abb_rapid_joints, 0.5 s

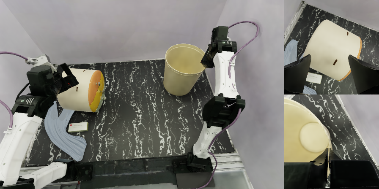R joints -13 114 125 -64 9 20, 461 -426 249, 54 -29 -79, -55 -83 -8, 4. L joints -11 69 75 -35 -20 -22, 357 285 307, 87 18 -45, 29 -94 19, 91. Camera -85 -47 869, 52 -3 -85, -6 -100 -1
T_ROB_R: MoveAbsJ [-12.6,114.4,124.6,-64.0,8.6,19.7], vmax, fine, tool0;
T_ROB_R: g_MoveTo 3.8;
T_ROB_L: MoveAbsJ [-11.2,68.7,75.2,-34.9,-20.2,-22.4], vmax, fine, tool0;
T_ROB_L: g_MoveTo 91.2;

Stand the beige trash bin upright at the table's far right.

T_ROB_R: MoveAbsJ [-13.1,114.9,124.2,-62.3,9.9,20.0], vmax, fine, tool0;
T_ROB_R: g_MoveTo 0.3;
